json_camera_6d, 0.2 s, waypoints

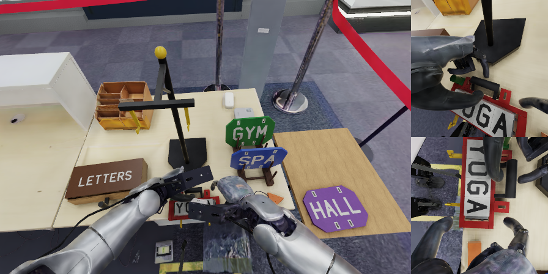R 33 201 574, -29 57 77, -13 -82 56, 73, tips 72 62 133, 64 158 132, 38 110 68, 21 117 74, -1 120 70. L -43 179 618, 56 63 55, 12 59 -80, 32, tips 54 -101 134, 42 -144 136, 17 -115 74, -1 -124 83, -22 -128 77. Camera 638, -3 -58 -82
{"right": {"position": [0.033, 0.201, 0.574], "rotation": [-0.950, -0.063, -0.307, -0.126, -0.821, 0.558], "gripper": 0.073, "thumb": [0.072, 0.062, 0.133], "index": [0.064, 0.158, 0.132], "middle": [0.038, 0.110, 0.068], "ring": [0.021, 0.117, 0.074], "little": [-0.001, 0.120, 0.070]}, "left": {"position": [-0.043, 0.179, 0.618], "rotation": [0.822, -0.512, -0.248, 0.124, 0.587, -0.800], "gripper": 0.032, "thumb": [0.054, -0.101, 0.134], "index": [0.042, -0.144, 0.136], "middle": [0.017, -0.115, 0.074], "ring": [-0.001, -0.124, 0.083], "little": [-0.022, -0.128, 0.077]}}

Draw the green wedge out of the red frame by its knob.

{"right": {"position": [0.032, 0.200, 0.574], "rotation": [-0.950, -0.064, -0.306, -0.124, -0.821, 0.557], "gripper": 0.077, "thumb": [0.072, 0.062, 0.133], "index": [0.064, 0.158, 0.132], "middle": [0.038, 0.110, 0.068], "ring": [0.021, 0.117, 0.074], "little": [-0.001, 0.120, 0.070]}, "left": {"position": [-0.047, 0.171, 0.608], "rotation": [0.822, -0.513, -0.249, 0.123, 0.586, -0.801], "gripper": 0.036, "thumb": [0.054, -0.101, 0.134], "index": [0.042, -0.144, 0.136], "middle": [0.017, -0.115, 0.074], "ring": [-0.001, -0.124, 0.083], "little": [-0.022, -0.128, 0.077]}}
